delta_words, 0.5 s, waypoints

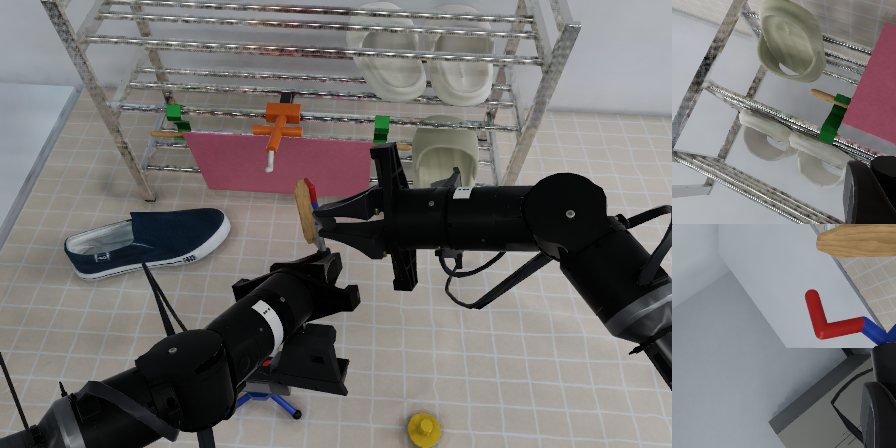R -4 427 309, -87 40 28, 19 80 -57, 14. L -12 508 303, 46 45 77, -87 40 28, 15. Camera 764, 0 81 58, 100 0 0

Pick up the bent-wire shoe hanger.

R down 1 tipaway 0 open 50 L down 1 tipnear 1 close 15
